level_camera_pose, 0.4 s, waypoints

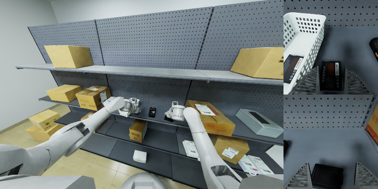R 291 534 600, 22 68 70, 96 -3 -28, 102. L -49 566 698, 19 71 68, 96 0 -28, 57. Base. Camera 592, 0 46 89, 100 0 0
R573634400522568570596497472102 L488642424519571568596500472057 B500500500

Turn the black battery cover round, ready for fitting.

R569638399533569564589500454104 L488642424520571568596500472058
